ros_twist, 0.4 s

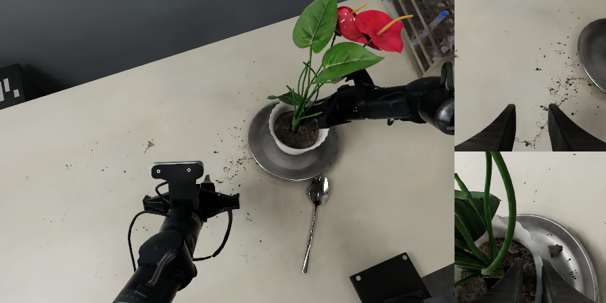R 437 -303 84, 52 52 -68, 36 -86 -37, 13. L 364 -20 111, 62 -35 -70, -38 -92 12, 27. Camera 155 4 749, 36 -14 -92, -37 -93 0

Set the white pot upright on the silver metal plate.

right_twist: {linear: {x: 0.001, y: 0.001, z: 0.003}, angular: {x: 0.01, y: 0.00, z: 0.00}}
right_gripper: {position: 0.029}
left_twist: {linear: {x: 0.000, y: 0.000, z: 0.000}, angular: {x: 0.00, y: 0.00, z: 0.00}}
left_gripper: {position: 0.028}
